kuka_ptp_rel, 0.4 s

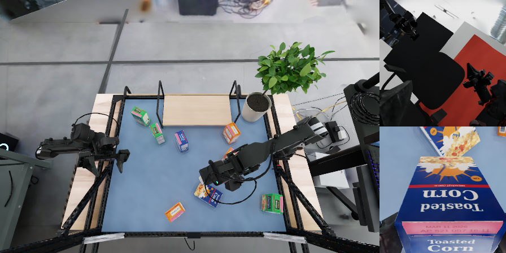R joints 22 100 88 -60 9 -93, -121 -87 174, 3 35 -94, -41 86 31, 69. L joints 3 0 1 25 59 -65, -141 316 266, -83 -51 23, -26 72 65, 80. Camera -252 15 920, 41 0 -91, 0 -100 0

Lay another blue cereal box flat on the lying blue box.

R: PTP_REL {A1 2.43, A2 -5.79, A3 -10.54, A4 12.72, A5 0.17, A6 15.21}
R: GRIP(64.9)
